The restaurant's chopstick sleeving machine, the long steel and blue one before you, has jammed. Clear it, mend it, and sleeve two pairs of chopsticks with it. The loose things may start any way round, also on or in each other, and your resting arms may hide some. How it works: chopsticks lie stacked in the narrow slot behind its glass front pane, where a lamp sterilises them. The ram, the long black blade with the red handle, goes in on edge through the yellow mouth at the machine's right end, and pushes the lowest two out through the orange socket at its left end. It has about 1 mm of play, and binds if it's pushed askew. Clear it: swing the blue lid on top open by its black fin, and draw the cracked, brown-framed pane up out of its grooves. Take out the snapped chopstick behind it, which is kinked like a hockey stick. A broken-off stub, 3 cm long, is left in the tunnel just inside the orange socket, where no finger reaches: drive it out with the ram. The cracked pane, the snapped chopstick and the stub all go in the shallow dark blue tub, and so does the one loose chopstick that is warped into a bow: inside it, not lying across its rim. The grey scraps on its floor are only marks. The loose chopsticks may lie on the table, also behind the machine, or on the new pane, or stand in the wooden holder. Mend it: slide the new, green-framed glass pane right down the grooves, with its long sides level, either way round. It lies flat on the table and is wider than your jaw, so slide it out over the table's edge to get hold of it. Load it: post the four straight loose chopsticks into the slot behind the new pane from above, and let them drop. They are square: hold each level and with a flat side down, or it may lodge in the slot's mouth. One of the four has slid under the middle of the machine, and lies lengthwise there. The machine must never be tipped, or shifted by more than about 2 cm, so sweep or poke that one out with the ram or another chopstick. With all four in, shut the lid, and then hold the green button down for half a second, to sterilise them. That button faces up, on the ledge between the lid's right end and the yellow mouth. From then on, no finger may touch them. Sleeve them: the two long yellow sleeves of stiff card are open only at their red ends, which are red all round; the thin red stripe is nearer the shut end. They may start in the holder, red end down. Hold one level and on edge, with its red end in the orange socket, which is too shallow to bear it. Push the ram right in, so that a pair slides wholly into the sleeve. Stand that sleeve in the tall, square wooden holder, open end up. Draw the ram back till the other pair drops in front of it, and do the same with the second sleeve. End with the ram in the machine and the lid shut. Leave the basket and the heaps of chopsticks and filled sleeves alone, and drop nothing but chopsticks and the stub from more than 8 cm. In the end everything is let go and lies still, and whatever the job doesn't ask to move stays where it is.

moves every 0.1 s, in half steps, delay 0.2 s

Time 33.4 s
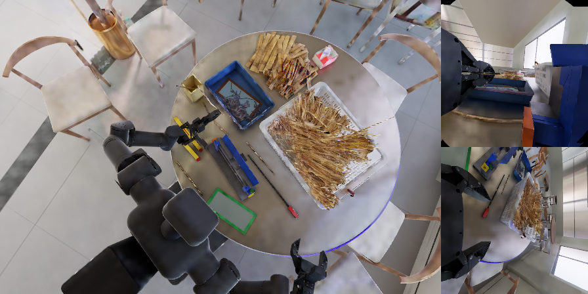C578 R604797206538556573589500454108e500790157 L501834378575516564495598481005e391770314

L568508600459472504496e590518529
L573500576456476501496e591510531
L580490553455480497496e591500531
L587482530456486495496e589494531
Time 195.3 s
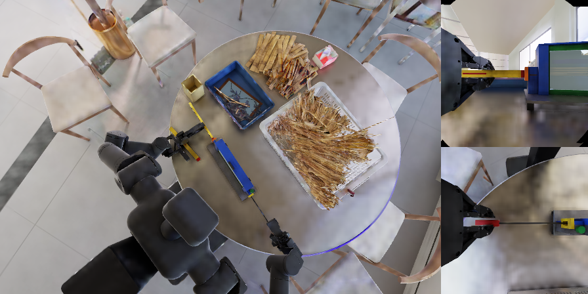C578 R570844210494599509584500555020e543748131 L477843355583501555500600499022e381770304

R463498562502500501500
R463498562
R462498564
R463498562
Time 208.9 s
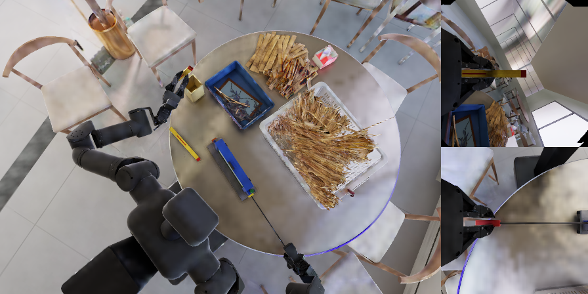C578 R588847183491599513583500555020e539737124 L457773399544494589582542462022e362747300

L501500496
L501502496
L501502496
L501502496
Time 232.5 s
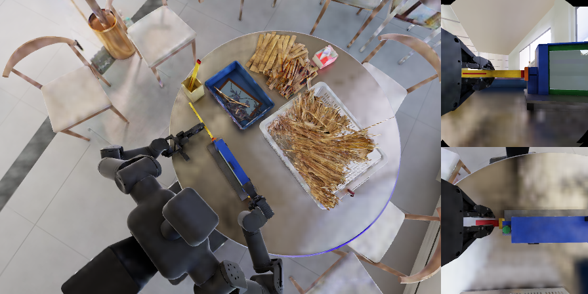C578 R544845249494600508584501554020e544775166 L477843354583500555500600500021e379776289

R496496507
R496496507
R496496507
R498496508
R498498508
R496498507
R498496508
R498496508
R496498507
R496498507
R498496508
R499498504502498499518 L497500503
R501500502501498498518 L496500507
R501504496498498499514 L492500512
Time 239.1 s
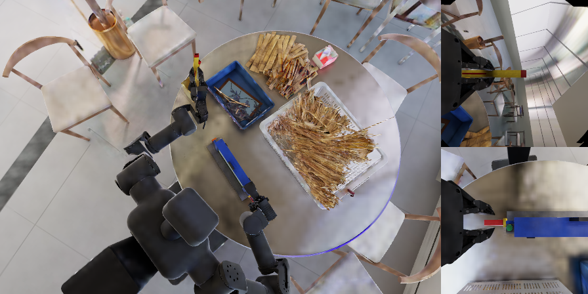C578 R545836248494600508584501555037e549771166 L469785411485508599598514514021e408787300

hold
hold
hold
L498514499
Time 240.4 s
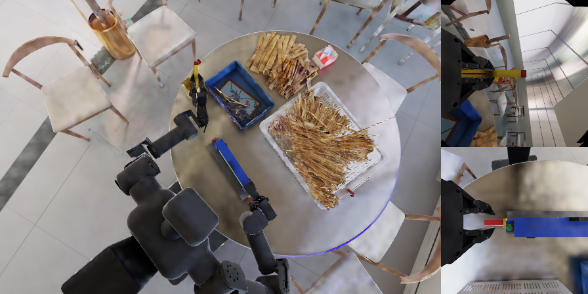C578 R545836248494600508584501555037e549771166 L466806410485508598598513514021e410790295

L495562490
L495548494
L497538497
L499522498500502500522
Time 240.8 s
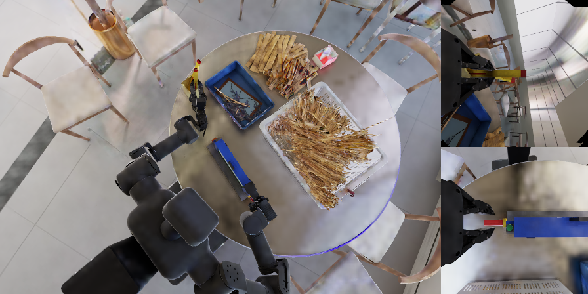C578 R545836248494600508584501555037e549771166 L465818409484508598598513514021e411791293

L502506499500502500522
L500500500502500501519
L500500500502500501508
hold
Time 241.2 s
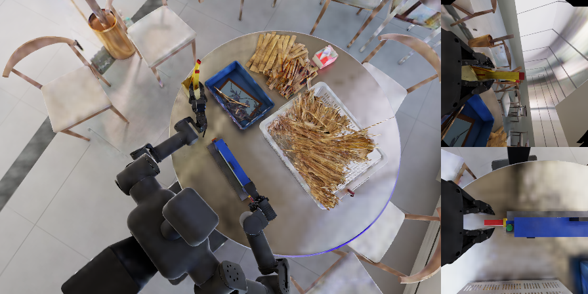C578 R545836248494600508584501555037e549771166 L465821408485508599598513514040e412791292

hold
hold
hold
L502494492
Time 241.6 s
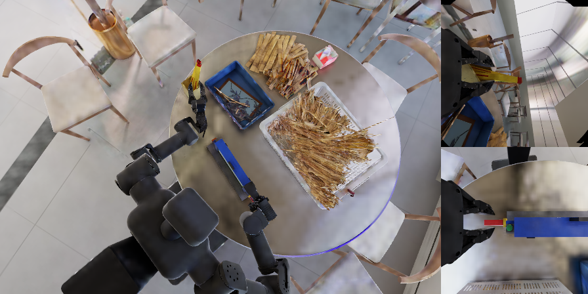C578 R545836248494600508584501555037e549771166 L464821408485508599598513514042e412791292

L503492484
L503492476
L502494473e480496498
L501494475e479496500
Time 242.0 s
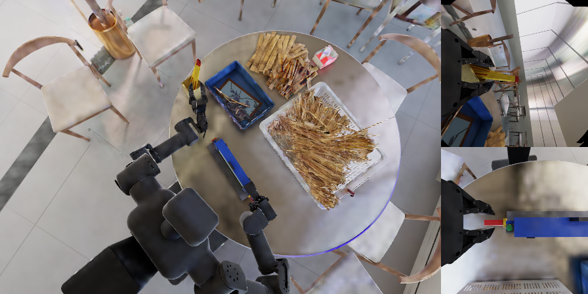C578 R545836248494600508584501555037e549771166 L465819406485508599598513514042e411791292

L501494482
L500498485
L498500491
L497500491
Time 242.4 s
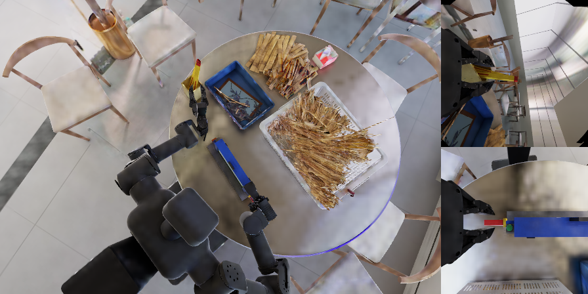C578 R545836248494600508584501555037e549771166 L466817402485508599598513514042e409791291

L497498489
L499498489
L498498491
L498500493
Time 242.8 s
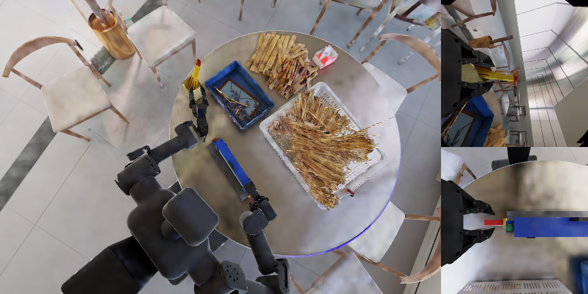C578 R545836248494600508584501555037e549771166 L466816400485508599598513514042e408791290

L497502495
L497504497
L496504499
L496504499
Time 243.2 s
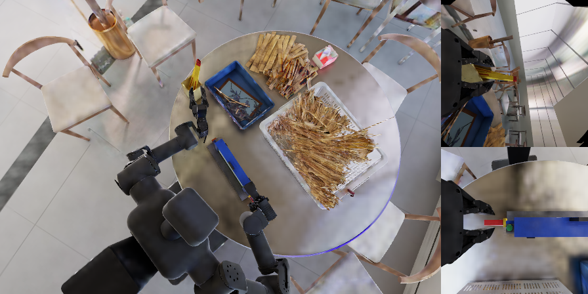C578 R545836248494600508584501555037e549771166 L467816400485508599598513514042e408791290

hold
hold
hold
hold
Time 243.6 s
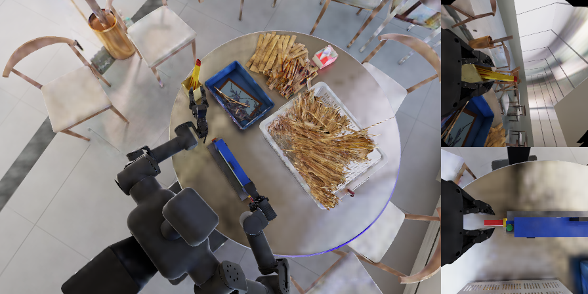C578 R545836248494600508584501555037e549771166 L466816399485508599598513514042e408791290

hold
hold
hold
hold
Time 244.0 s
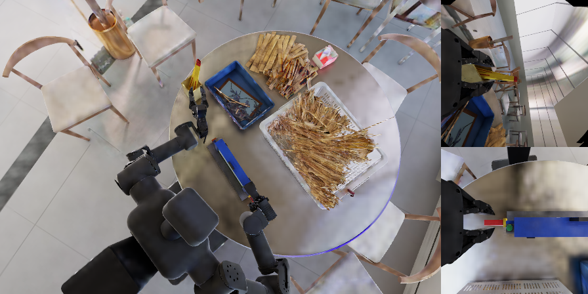C578 R545836248494600508584501555037e549771166 L466816399485508599598513514042e408791290

hold
hold
hold
hold
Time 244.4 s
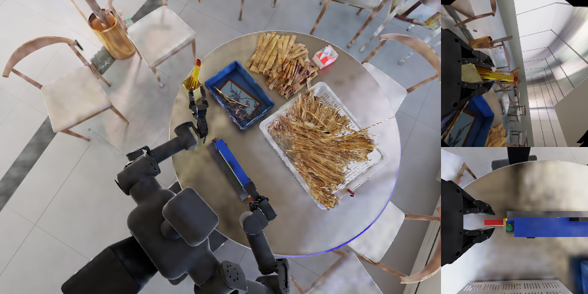C578 R545836248494600508584501555037e549771166 L466816399485508599598513514042e408791290

done
